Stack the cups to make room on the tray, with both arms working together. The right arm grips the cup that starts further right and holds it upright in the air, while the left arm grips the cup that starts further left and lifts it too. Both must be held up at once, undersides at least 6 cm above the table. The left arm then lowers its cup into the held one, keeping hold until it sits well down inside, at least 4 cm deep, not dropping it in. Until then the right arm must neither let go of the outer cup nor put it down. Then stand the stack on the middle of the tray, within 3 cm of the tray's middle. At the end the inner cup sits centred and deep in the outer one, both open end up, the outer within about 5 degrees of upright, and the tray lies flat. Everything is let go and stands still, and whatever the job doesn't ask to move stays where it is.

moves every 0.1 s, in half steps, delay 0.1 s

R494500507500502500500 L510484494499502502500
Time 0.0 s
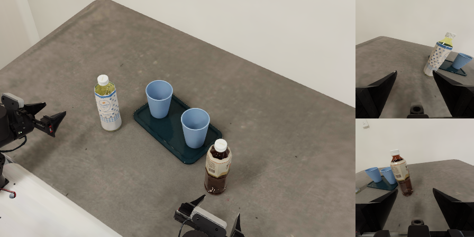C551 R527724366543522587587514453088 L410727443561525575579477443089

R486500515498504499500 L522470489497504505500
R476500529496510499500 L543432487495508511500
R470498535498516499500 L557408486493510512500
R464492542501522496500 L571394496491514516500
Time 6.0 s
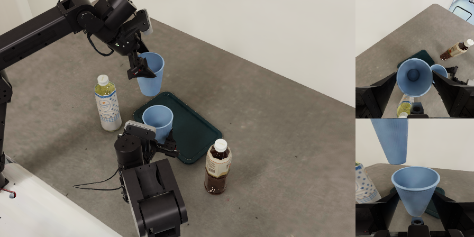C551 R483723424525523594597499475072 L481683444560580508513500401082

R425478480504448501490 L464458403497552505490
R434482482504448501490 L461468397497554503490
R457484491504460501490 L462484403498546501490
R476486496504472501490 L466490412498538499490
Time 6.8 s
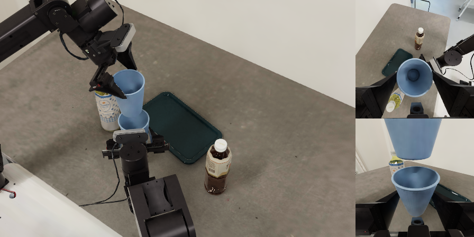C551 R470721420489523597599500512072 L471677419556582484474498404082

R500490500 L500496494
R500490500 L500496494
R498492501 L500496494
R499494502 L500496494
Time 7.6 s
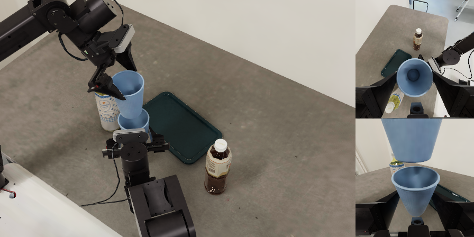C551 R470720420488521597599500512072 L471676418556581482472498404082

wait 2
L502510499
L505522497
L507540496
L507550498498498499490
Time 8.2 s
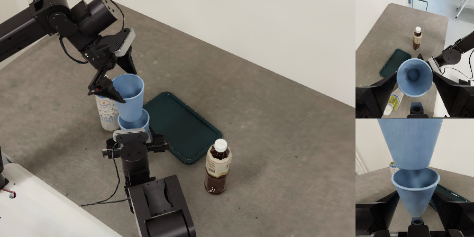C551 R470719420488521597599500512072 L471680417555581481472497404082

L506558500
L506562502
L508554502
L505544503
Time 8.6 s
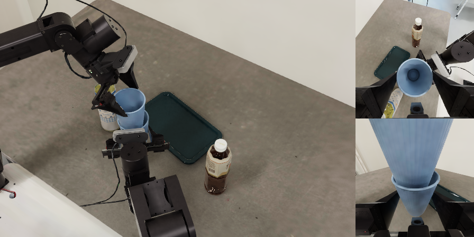C551 R470719420487521597599500513072 L471692417555581481472497404082

L503530503
L502520501
L502512499
L501508498
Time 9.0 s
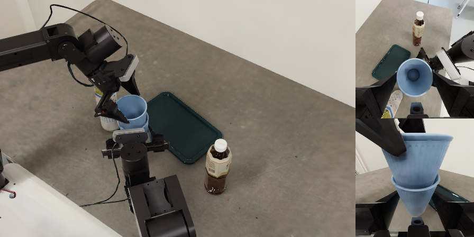C551 R470719420487521597599499513072 L472697417556581482472497404082

L501506498500500500514
L499504498499500502508
L499504498498500501506
hold
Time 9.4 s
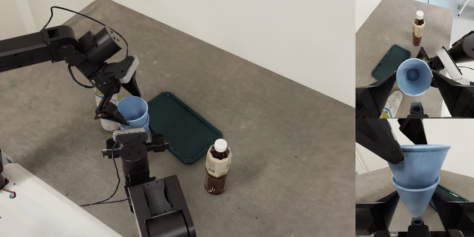C551 R470719420488521597599499512072 L472698417556581482472498404088

hold
hold
L491492502
L484480506
L468458510
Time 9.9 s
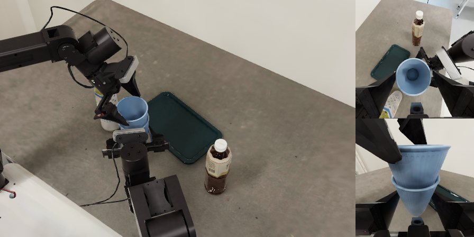C551 R470719420488521597599499512072 L471697417555581481472496404088

L457440513
R510502511 L453440512
R521504522 L454446510
R542508544500502500490 L465462507
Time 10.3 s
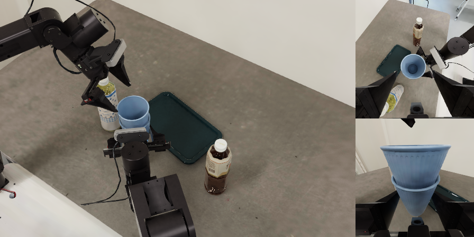C551 R472720422489522597599500512072 L465687419557580481473497404088

R552508561 L472472505
R563516573501502498490 L483484502
R565520575 L489492501
R565532575 L494496500
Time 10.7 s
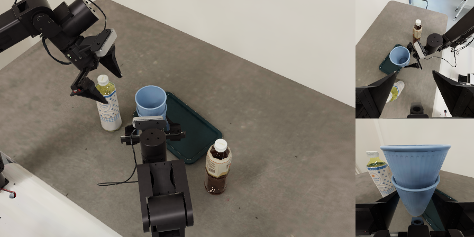C551 R483723434492522597600501508072 L460681420556581481472497404088

R561536572501500498490
R549544559
R540546550
R526546534
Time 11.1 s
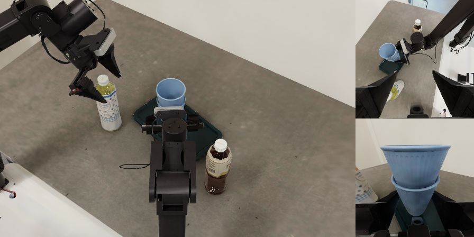C551 R495730447493522597600501506072 L460681420556581481472496404088

R515542521
R504532509
R498522506
R497510503502498499517
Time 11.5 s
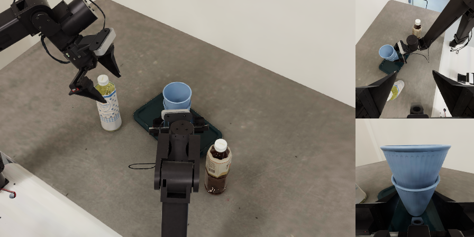C551 R498738451493522597600501507072 L460681420556581481472496404088

R496506501502500499517
R496508499501500498513
R497514497
R497514495
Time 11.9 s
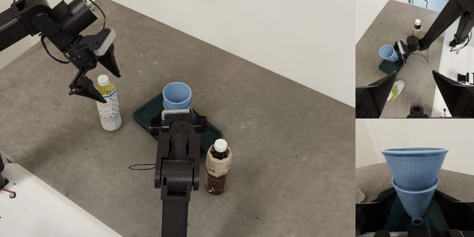C551 R498737451493520598600501507088 L460681420556581481472496404088

R497512495
R497514495
R499512498
R499510498
R499506498
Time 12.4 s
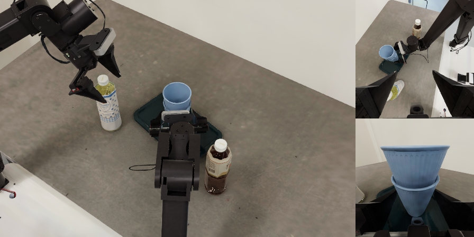C551 R499739451493520598600500507088 L460681420556581481472496404088

hold
hold
hold
R501496488
R502494476
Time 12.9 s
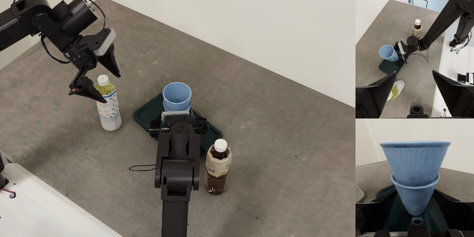C551 R498740450493522597600500507088 L460681420556581481472496404088

R504480455
R504470439
R507466436
R508468440
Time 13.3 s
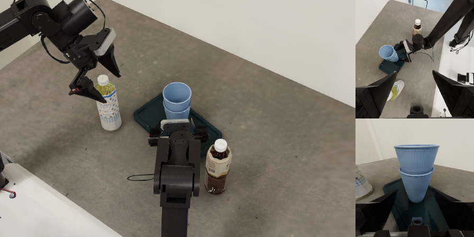C551 R499738441493523597600500507088 L460681420556581481472496404088

R505474458
R501480471
R500488485
R499488496
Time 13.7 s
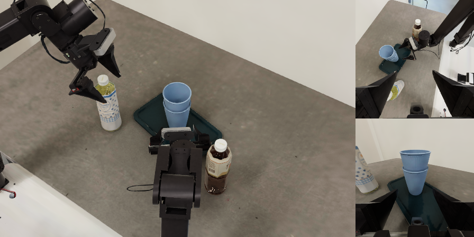C551 R499735433494523597600500507088 L460681420556581481472496404088

R502490501
R502490501
R500490500
R499490502
R499494502
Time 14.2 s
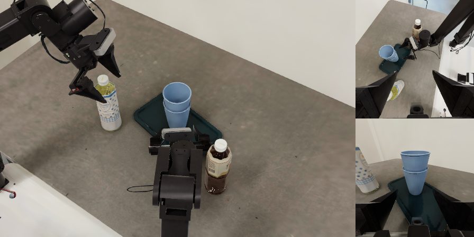C551 R499734432493522597600500507088 L460681420556581481472496404088

hold
hold
hold
hold
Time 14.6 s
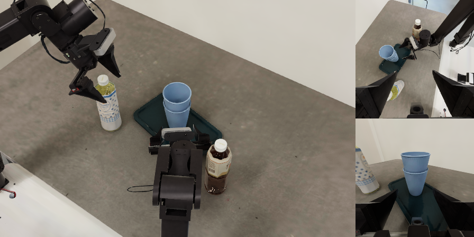C551 R499734432493521597600500507088 L460681420556581481472496404088

hold
hold
hold
hold
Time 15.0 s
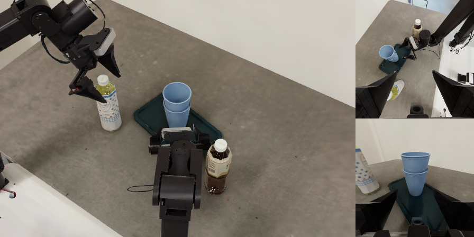C551 R499734433493521597600500507088 L460681420556581481472496404088

hold
hold
hold
hold
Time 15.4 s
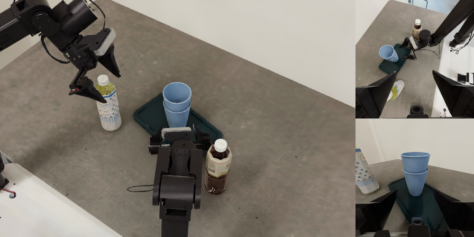C551 R499734433493521597600500507088 L460681420556581481472496404088

hold
hold
hold
hold
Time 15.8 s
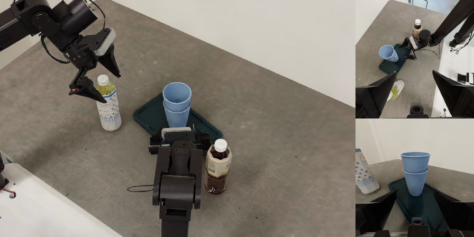C551 R499734433493521597600500507088 L460681420556581481472496404088

done
